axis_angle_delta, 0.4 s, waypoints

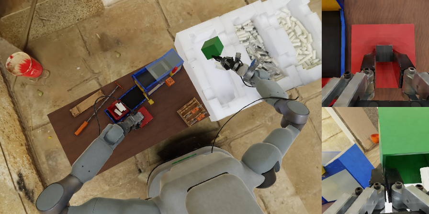R 533 -389 293, 75 66 -3, 56 -66 -50, 3. L 367 134 247, 15 -48 -86, -95 -30 0, 20. Camera 275 58 1493, 8 -4 -100, -38 -92 0

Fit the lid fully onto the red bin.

right position: -0.2 0.1 -0.2; rotation: 0.43 -0.70 -0.57 9.2; gripper: 0.0
left position: 0.0 0.0 0.0; gripper: 0.0
